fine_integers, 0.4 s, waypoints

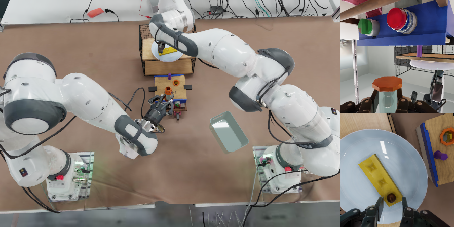R 571 42 205, 4 17 -99, -96 27 1, 32. L 299 12 182, 82 -57 0, 57 82 -1, 27. Camera -185 17 1055, 40 -1 -91, -4 -100 -1
57110,4222,20512,-18105,24021,1667,3230,29916,1164,18215,4690,15201,-4769,2717

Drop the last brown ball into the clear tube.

57631,4541,18865,-18188,23882,1593,3208,29921,1163,18228,4684,15203,-4772,7
